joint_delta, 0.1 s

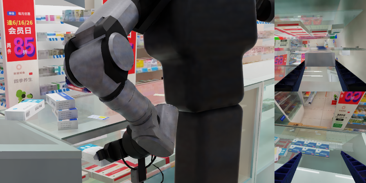R joints 38 -65 -59 -124 -107 56 -114, 345 -411 210, 77 32 -55, 39 -92 1, 103. L joints 36 50 -66 -111 85 -71 -37, 92 264 -103, 83 15 -54, -18 98 -2, 75. Camera -759 676 297, 83 -51 -21, -53 -85 0

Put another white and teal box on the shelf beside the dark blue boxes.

R500500500500500500500501 L495408524677355439383501
